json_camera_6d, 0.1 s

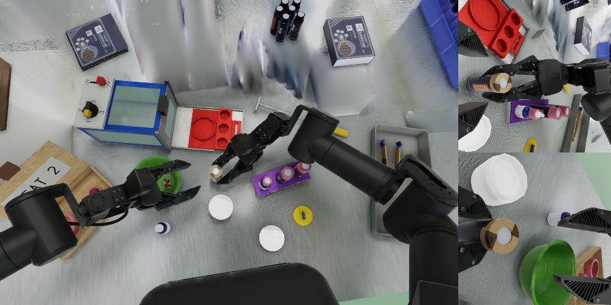R -37 68 785, -64 61 47, -58 -78 22, 30. L -98 66 694, 74 -20 64, 42 88 -21, 62. Camera 830, 0 -27 -96
{"right": {"position": [-0.037, 0.068, 0.785], "rotation": [-0.498, 0.132, -0.857, -0.581, -0.784, 0.217], "gripper": 0.030}, "left": {"position": [-0.098, 0.066, 0.694], "rotation": [0.519, -0.429, -0.739, 0.422, 0.881, -0.214], "gripper": 0.062}}

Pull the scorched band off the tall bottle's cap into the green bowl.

{"right": {"position": [-0.037, 0.068, 0.785], "rotation": [-0.498, 0.132, -0.857, -0.581, -0.784, 0.217], "gripper": 0.000}, "left": {"position": [-0.093, 0.069, 0.698], "rotation": [0.463, -0.441, -0.769, 0.447, 0.865, -0.228], "gripper": 0.062}}
